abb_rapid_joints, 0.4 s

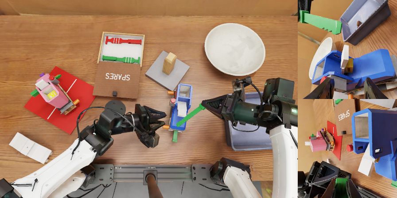R joints -17 62 55 -71 -59 12, 217 -163 248, 35 78 -52, -19 -48 -85, 11. L joints -38 64 21 20 38 67, 184 -28 181, 19 -93 -30, -65 11 -75, 30. Camera 55 23 816, 30 -1 -95, 0 -100 1
T_ROB_R: MoveAbsJ [-16.6,62.1,54.6,-71.4,-58.6,12.5], vmax, fine, tool0;
T_ROB_R: g_MoveTo 11.5;
T_ROB_L: MoveAbsJ [-37.8,64.3,20.9,20.5,37.7,67.1], vmax, fine, tool0;
T_ROB_L: g_MoveTo 29.6;

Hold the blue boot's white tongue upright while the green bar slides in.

T_ROB_R: MoveAbsJ [-17.0,62.2,55.2,-71.9,-58.1,14.3], vmax, fine, tool0;
T_ROB_R: g_MoveTo 0.0;
T_ROB_L: MoveAbsJ [-38.6,63.7,20.0,22.5,34.6,67.7], vmax, fine, tool0;
T_ROB_L: g_MoveTo 30.1;
